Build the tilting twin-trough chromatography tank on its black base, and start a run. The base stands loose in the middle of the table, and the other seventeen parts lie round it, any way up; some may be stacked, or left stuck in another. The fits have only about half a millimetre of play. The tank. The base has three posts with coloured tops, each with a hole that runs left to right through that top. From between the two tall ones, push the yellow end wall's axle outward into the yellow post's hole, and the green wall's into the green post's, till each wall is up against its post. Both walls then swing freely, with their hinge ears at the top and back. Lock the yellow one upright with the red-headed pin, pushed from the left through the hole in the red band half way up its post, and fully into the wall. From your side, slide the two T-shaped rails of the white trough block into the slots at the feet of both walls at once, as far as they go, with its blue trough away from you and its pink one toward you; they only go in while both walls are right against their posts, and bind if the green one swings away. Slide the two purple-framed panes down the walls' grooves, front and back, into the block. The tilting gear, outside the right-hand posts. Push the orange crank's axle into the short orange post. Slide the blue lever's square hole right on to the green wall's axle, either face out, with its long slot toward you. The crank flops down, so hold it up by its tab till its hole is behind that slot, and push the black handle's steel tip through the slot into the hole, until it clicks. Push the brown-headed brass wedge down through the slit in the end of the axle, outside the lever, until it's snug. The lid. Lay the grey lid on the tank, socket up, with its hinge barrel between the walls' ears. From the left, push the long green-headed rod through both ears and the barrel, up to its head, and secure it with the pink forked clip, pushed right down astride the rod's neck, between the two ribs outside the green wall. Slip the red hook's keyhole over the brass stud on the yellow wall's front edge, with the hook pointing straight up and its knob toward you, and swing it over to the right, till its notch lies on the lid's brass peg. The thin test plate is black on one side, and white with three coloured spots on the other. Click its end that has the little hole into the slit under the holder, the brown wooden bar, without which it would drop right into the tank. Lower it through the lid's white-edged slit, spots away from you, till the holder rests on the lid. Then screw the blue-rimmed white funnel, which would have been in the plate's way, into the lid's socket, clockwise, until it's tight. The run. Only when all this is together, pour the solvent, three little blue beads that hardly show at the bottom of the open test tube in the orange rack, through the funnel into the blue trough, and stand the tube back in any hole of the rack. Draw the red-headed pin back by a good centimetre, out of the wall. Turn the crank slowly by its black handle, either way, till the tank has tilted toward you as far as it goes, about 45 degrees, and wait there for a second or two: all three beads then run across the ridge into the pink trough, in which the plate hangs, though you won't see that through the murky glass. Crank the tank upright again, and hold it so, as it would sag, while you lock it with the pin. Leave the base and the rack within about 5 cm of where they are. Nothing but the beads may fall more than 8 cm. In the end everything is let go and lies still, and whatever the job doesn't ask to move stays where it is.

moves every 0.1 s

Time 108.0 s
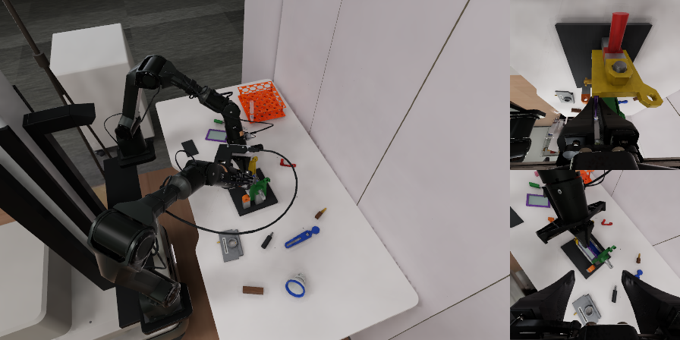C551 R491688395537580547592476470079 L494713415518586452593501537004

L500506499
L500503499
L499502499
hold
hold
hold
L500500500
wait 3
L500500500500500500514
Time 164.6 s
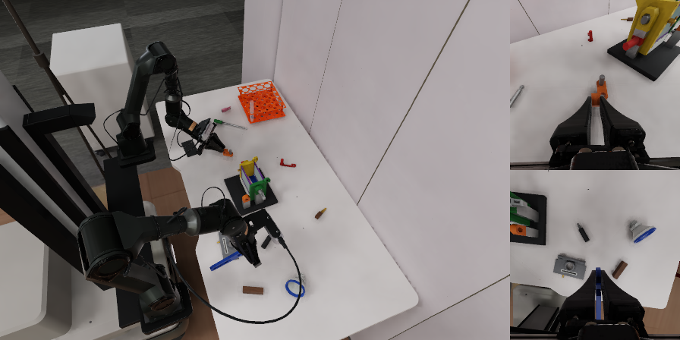C551 R501705344520597510548499412008 L470730464580556480473505404013

L522446509506500487490
L536441504501497486490
L547440499494494488490
L555446484481490495490
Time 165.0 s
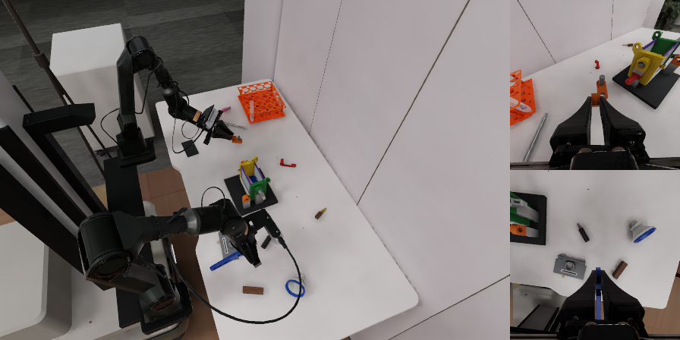C551 R501705344520597510548499412008 L480715464587546482475510404013

L557453474471486500490
L552459460463484505490
L547462452459484508490
L539465443457484511490
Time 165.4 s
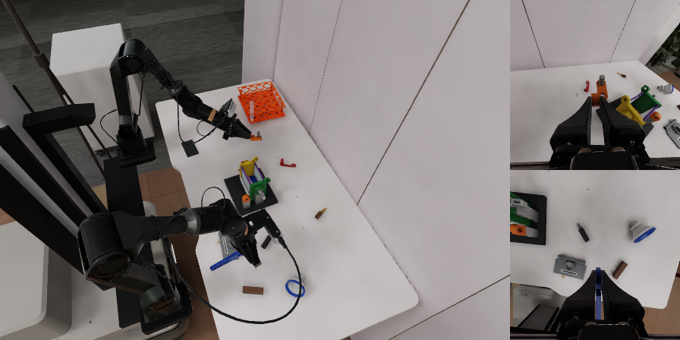C551 R501705344520597510548499412008 L499700450588543480492471405013

L533466438456485512490
L523469433456486514490
L516471430456487515490
L507474427457487518490
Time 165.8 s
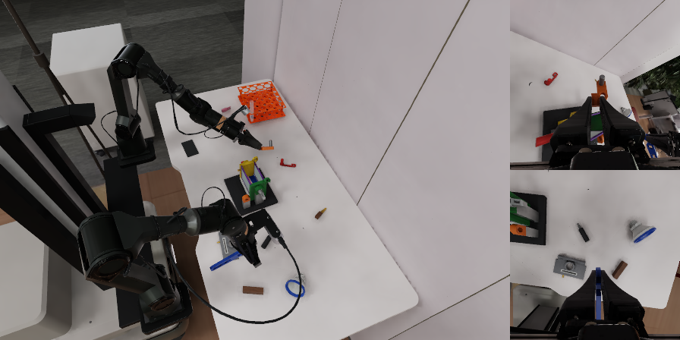C551 R501705344520597510548499412008 L507691427585546472514431429013

L501476425458488519490
L493482424460489522490
L488487424462489523490
L481500426467490527490
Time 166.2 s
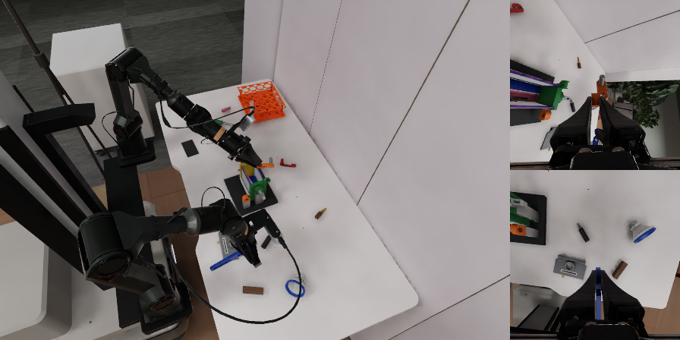C551 R501705344520597510548499412008 L505685401577550462540414467013

L475512427471491529490
L473535443480492529490
L474553457488492528490
L479568480498493524490
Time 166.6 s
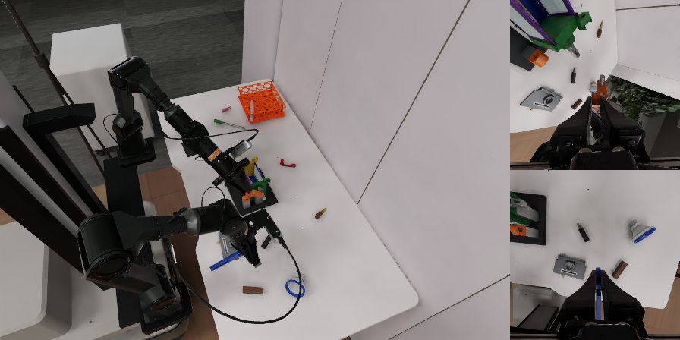C551 R501705344520597510548499412008 L497693384565562455564424489013

L483574495504495521490
L490554503502493515490
L493534506499492511490
L496516505495490508490
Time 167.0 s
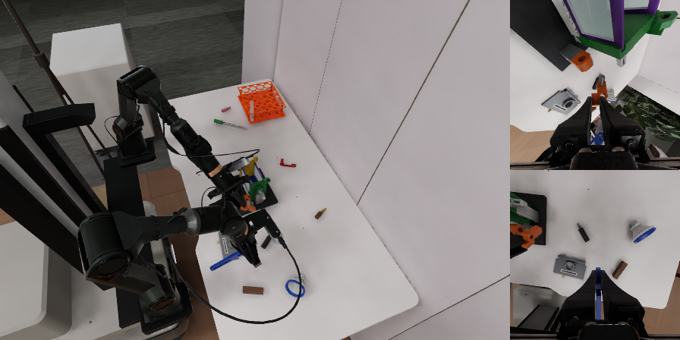C551 R501705344520597510548499412008 L492713383554574460580440496013

L498508504494490507490
L500505504493489507490
L500504505491487507490
L500504507491487507490
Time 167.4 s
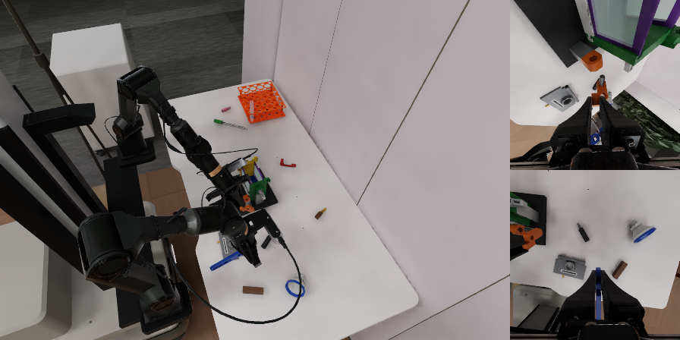C551 R501705344520597510548499412008 L491714383553575460584447510013

L500503507491486508490
L502501507490486507490
L503499507489485507490
L502499505493490504490
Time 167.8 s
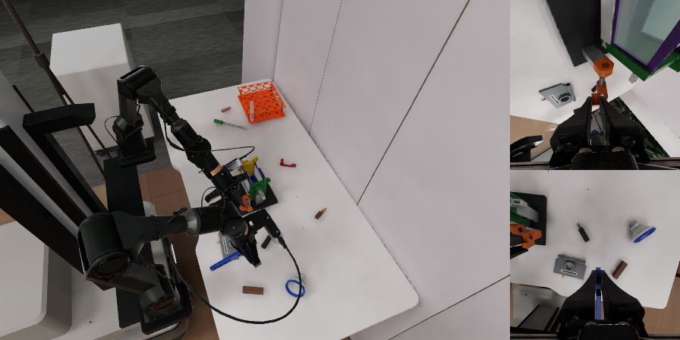C551 R501705344520597510548499412008 L491715385552575460585456528013

L502498504496494502490
L503497503498497499490
L503496503
L503496502
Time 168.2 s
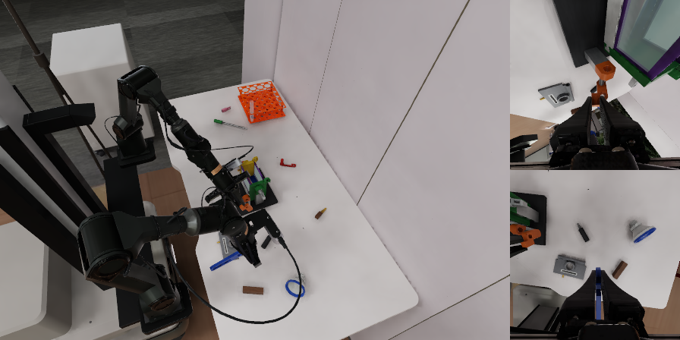C551 R501705344520597510548499412008 L491716386552575460585458531013

L503496502
L503496502
L502497501
L501498500
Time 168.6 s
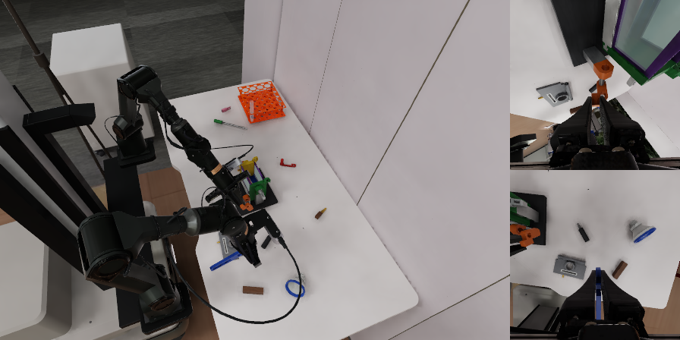C551 R501705344520597510548499412008 L492715386553575460584457532013

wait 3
L500500501
L499500503
L499500503
L499500502
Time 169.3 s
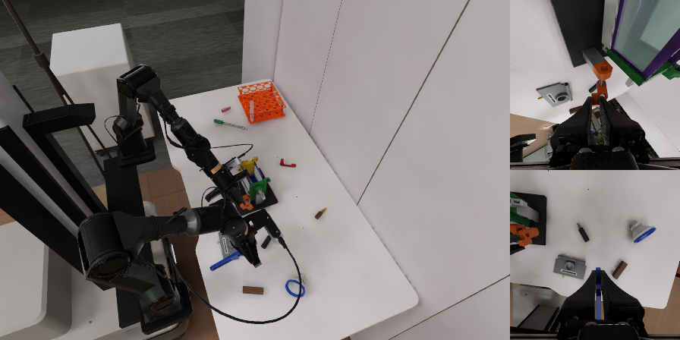C551 R501705344520597510548499412008 L491714386554574460584457533013

L498500502
L498500502
L498500503500501501490
L498500504
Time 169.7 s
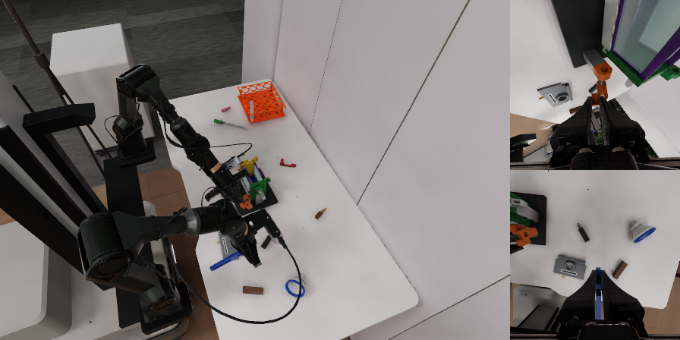C551 R501705344520597510548499412008 L491714387554574460584457533013

L498500503
L497502502
L497503500
L497503500
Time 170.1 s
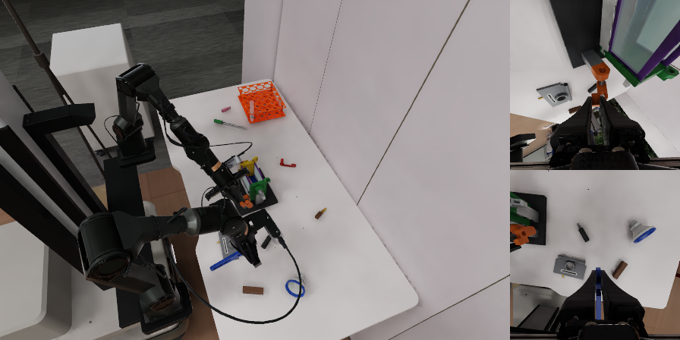C551 R501705344520597510548499412008 L491714388554574460584457533013

L497502500
L497502500
L497502500
L498502500
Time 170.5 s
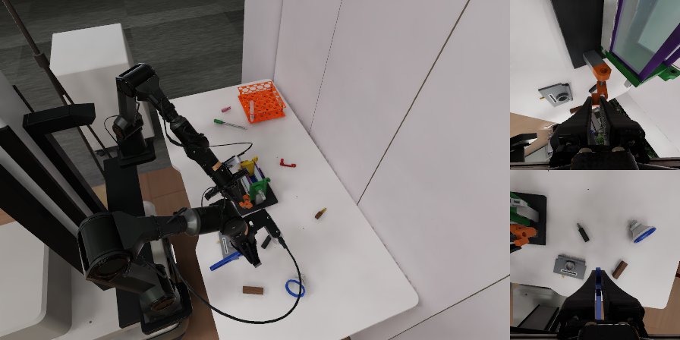C551 R501705344520597510548499412008 L491714388553575460584457533013

hold
hold
hold
hold
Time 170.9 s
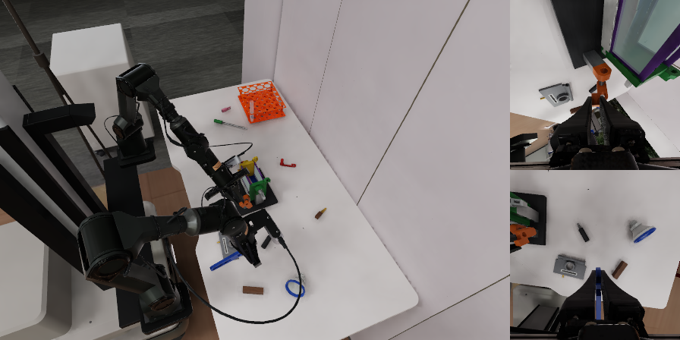C551 R501705344520597510548499412008 L491714388553575460584457532013

L498501503
L497501506
L496501508
L500500500
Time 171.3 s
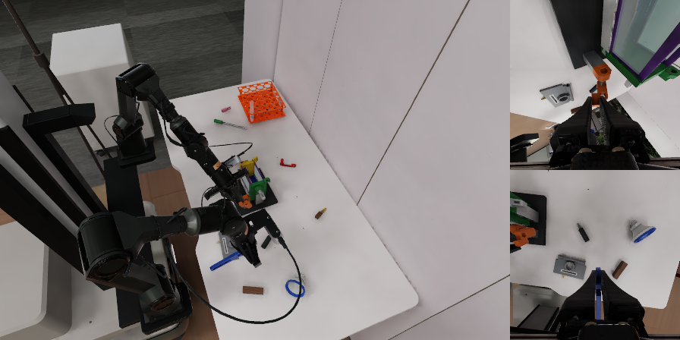C551 R501705344520597510548499412008 L491714388553575460585457531013

L500500500500500500490
hold
hold
hold
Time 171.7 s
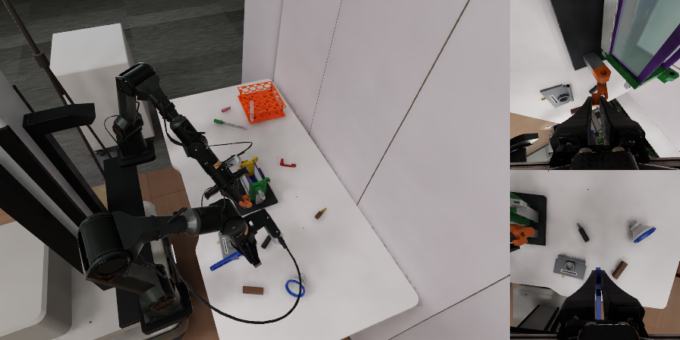C551 R501705344520597510548499412008 L491714389553575460585457532013

L500499502
L498499505
L497500507500501499490
L497500508
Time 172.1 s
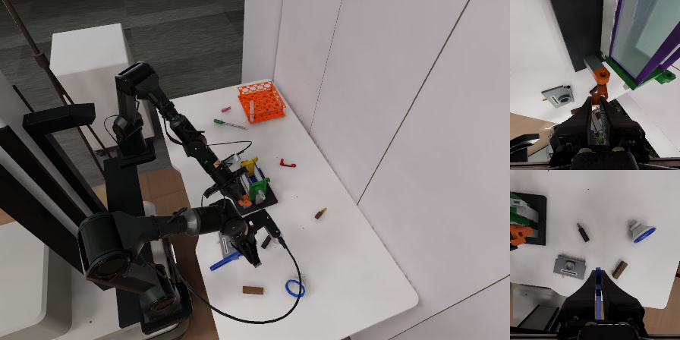C551 R501705344520597510548499412008 L490714390553575461585457532013

L497499508500501500490
L498499506498501499490
L497500506
L497499505498501498490
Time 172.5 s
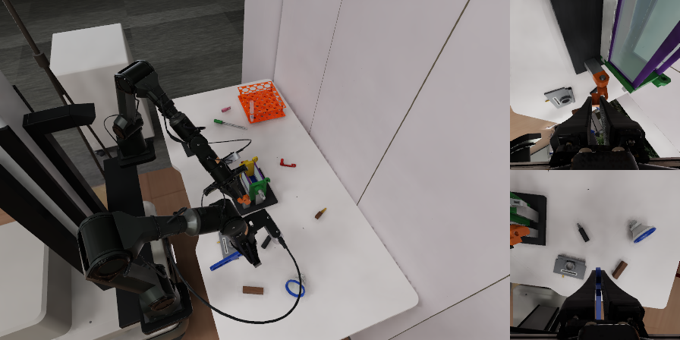C551 R501705344520597510548499412008 L489714392552576460585458531013

L498499504498501498490
L499500502498501498490
hold
hold
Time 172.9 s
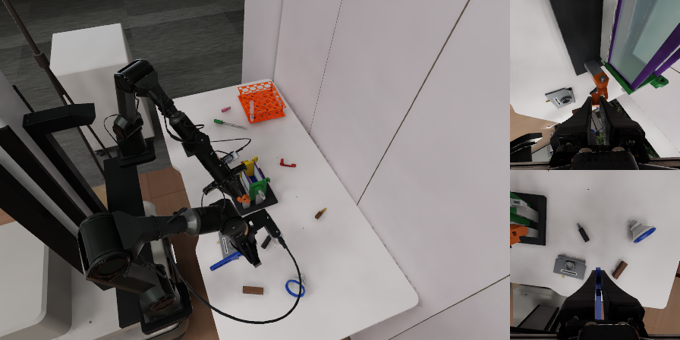C551 R501705344520597510548499412008 L489714393553575460585457531013

hold
hold
hold
hold
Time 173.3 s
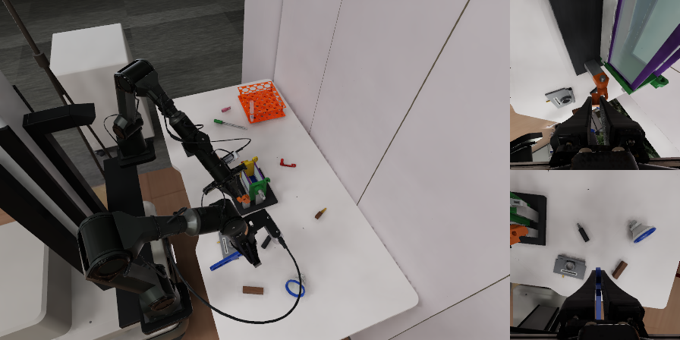C551 R501705344520597510548499412008 L489714393553575459585457531013

R515499521499501501493
R530497542499503502493
R539500559499505503493
R539505565500505503493
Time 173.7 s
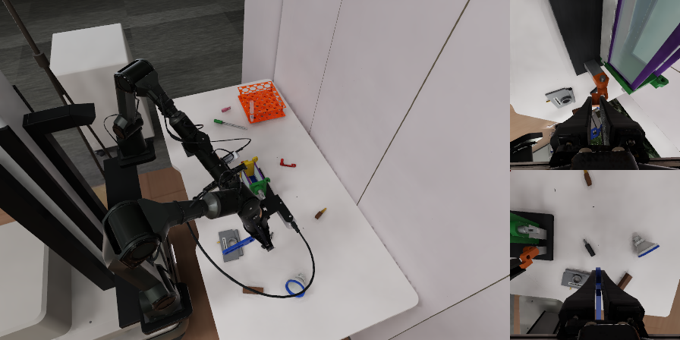C551 R511703357520598509546499411008 L489714393553575459585457531013

R532514567499506504493
R527519569498506504493
R519525570498506503493
R514529570498506503493
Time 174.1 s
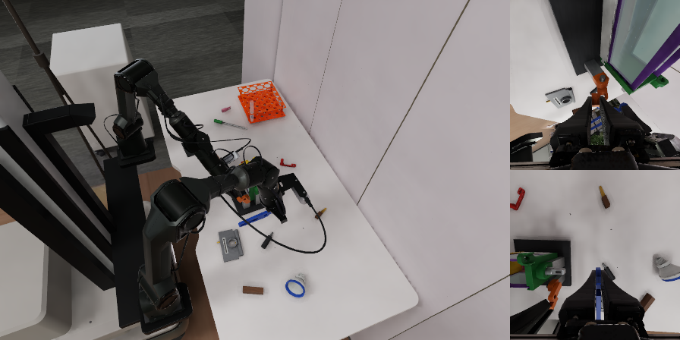C551 R521708377517598507541499409008 L489714393553575459585457531013

R505524556498505502493
R498518542498503502493
R495510522
R496505509
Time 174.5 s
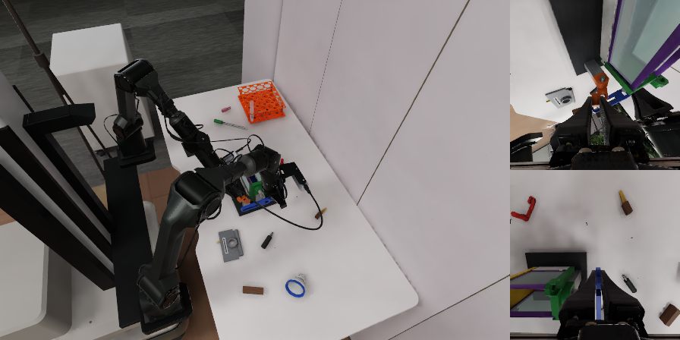C551 R522714393516598506537499407008 L489714393553575459585457531013

R497503502
R498503501
R498503501
R498503501
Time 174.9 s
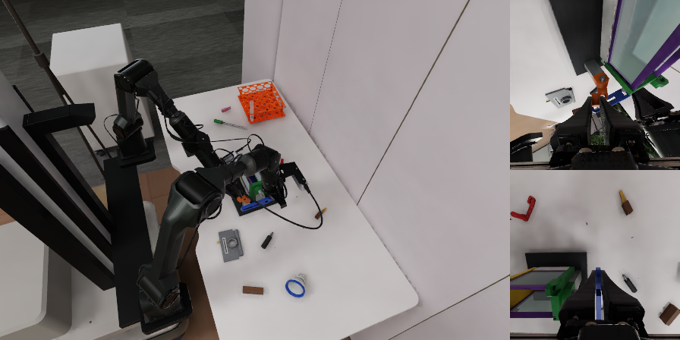C551 R522714393516599505537499407008 L489714393553575459585457531013

R498503501
R498502501
R499501501
hold
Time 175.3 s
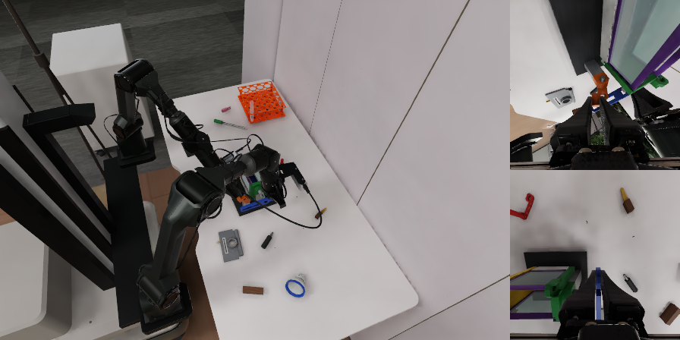C551 R522715393516599505537498407008 L489714393553575459585457531013

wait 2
R499501501
R498501501
R498501501
R498501501
R498501502
